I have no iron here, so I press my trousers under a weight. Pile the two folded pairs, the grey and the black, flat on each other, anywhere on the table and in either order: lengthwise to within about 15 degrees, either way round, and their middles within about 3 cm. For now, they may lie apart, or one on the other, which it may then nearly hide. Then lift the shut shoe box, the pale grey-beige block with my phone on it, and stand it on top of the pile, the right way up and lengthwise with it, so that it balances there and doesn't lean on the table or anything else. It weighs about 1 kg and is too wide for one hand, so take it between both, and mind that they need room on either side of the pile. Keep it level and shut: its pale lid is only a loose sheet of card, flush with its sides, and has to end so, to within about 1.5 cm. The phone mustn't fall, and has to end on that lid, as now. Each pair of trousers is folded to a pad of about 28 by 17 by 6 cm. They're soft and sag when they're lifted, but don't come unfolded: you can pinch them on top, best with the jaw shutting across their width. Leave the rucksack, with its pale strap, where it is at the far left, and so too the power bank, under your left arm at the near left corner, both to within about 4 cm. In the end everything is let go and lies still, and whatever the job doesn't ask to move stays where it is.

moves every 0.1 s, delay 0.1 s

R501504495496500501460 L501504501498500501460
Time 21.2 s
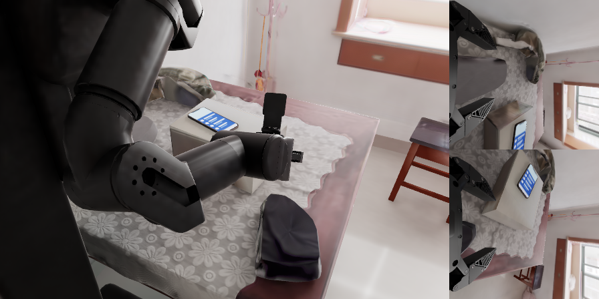C536 R536642441517561578598500479101e472570332 L414640509548556567581499442101e340572399

R503508490491499502460 L502508501497499502460
R506509485487498502460e532488488 L504510503496498503460e491510519
R507511483484498502470e539488489 L506514503494498504471e489514525
R505513480482497502485 L508514504494500505486
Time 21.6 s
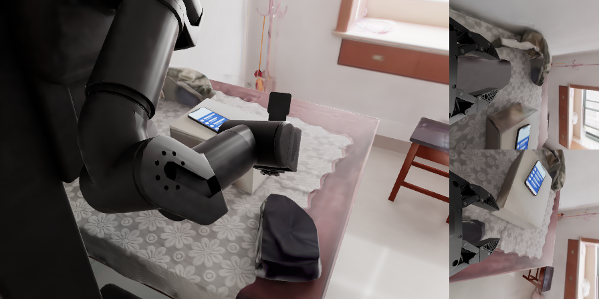C536 R538648433513576564598499480057e481569330 L414646509543564563583499445057e340576403

R505512482483497502493 L509512505494499504493
R508511484484497502500 L509512505494499503500
R508510485484498502500 L508512506494498503500e504519522
R508510485484498502500 L507513506494498504500e504519525
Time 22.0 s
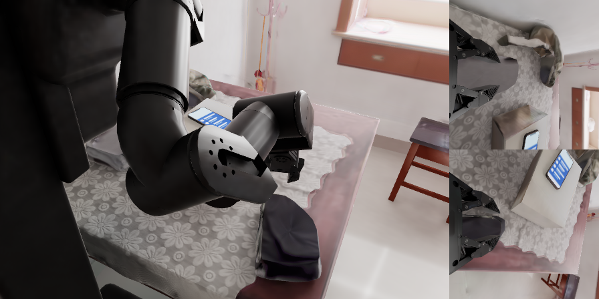C536 R540653426509589545598499483053e494568331 L416652509538572558585498447052e341582409

R507511486484498503500 L507513506495499505500
R507513484483497503500 L508513506494499504500
R507513484483497503500 L509513505494498503500
R507515484486498503500 L507511507495498503500
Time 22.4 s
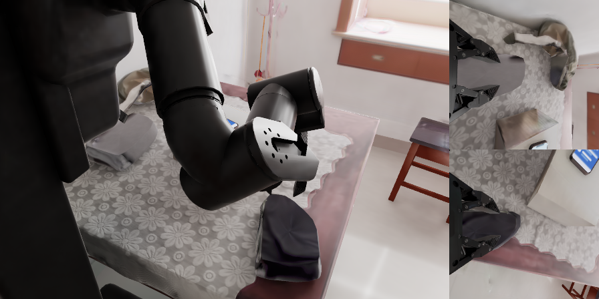C536 R543659417504598520599499486053e509570338 L418659511530581551586500449052e346590418

R506516486489498502500 L507509504495499502500e508512519
R504515486490499502500 L506506504497499502500e503509518
R503511490493499501500 L502505505499500502500
R503508493496499501500 L504504502498500501500
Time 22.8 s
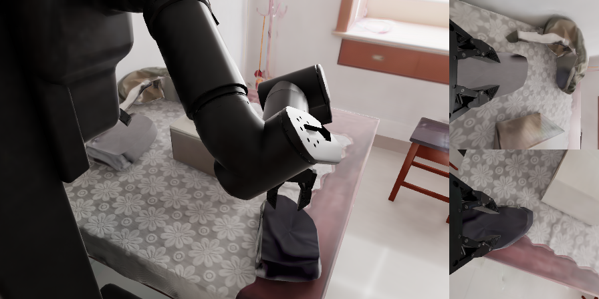C536 R545664412502600508599499488053e516571343 L419662512528583548587500450052e349593422

R502508493496499501500 L502504501
R502507494497500501500 L503502502499499501500e499502509
R501506495497500500500e510495503 L502502501e496501509
R501505495e510494503 L501501502
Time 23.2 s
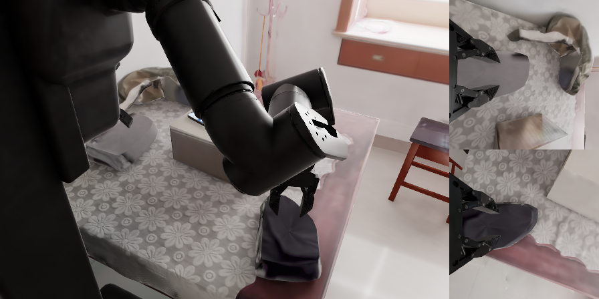C536 R545667409501600503599500488053e520570344 L420663512526585546587500451052e350594425

R504504496498499500500 L501502501499500500500
R501505494497500501500 L502502500
R500505496 L501501501
R500503498 Le497500507
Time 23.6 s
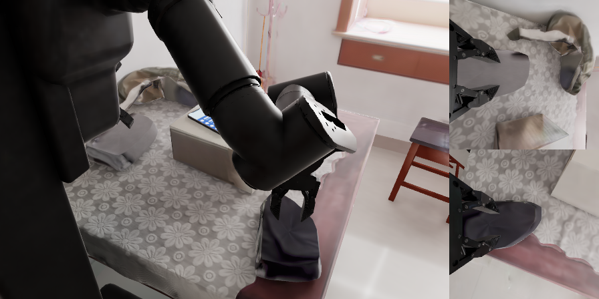C536 R546669407500600501599500488053e522569345 L420664512526585545587499451052e349595426

Le497500507
hold
hold
hold
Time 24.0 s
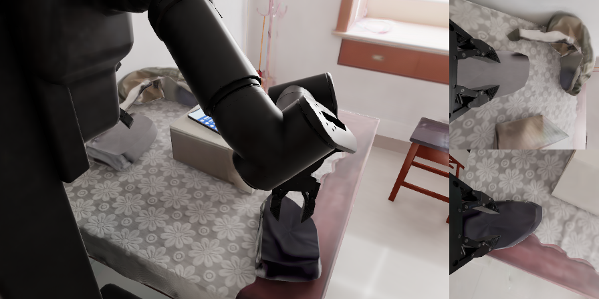C536 R546669407500600501599500488053e522569345 L420664512526585545587500451052e349594427

hold
hold
hold
hold
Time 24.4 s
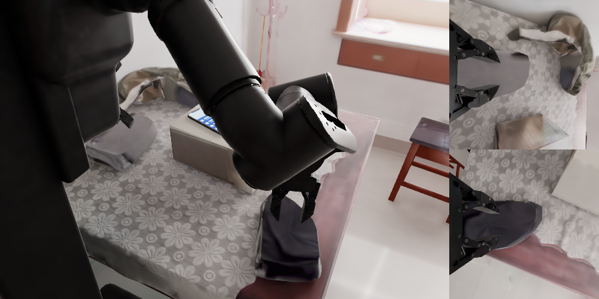C536 R546669407500600501599500488053e522569345 L420664512526585545587500451052e348594427

hold
R500503501
R499505501
R500506501
R500506501
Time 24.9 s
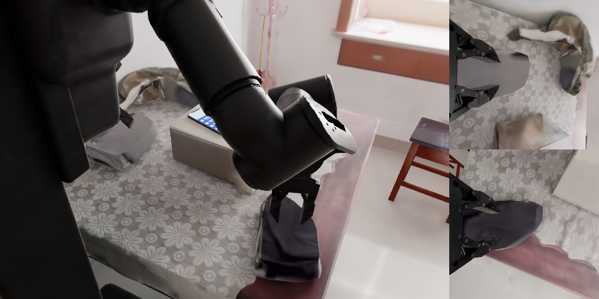C536 R546671407500600500599500488053e522569346 L420664512526585545587500451052e348594427

R499506501
R499506502e506498503
R500506502e507497503
R502505501
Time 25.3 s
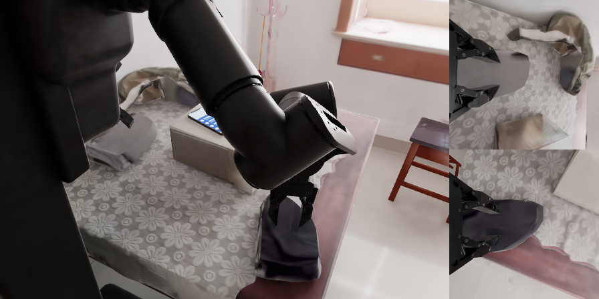C536 R546673407500600500599500488053e523569346 L420664512526585545587500451052e348594427

R501506501
R500500500
R500500500
hold
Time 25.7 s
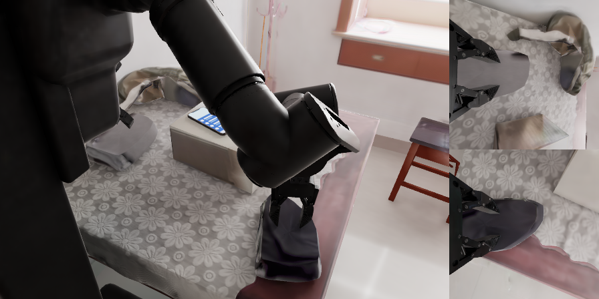C536 R546674407500600500599500488053e523569346 L420664512526585545587500451052e348594427

hold
hold
R500500501500500500460 L491501509501499500460
R500499501500499500460 L482502519503499499460
